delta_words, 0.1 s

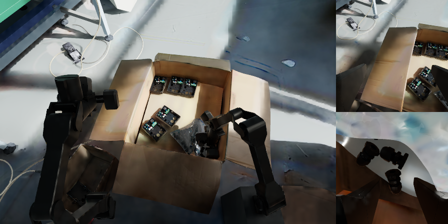R 201 1049 351, -7 98 -19, 3 19 98, 43. L -266 580 394, -2 62 79, 100 -2 4, 86. Camera 1061, -2 88 48, 100 2 0

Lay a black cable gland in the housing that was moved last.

R down 3 tipaway 0 L right 0
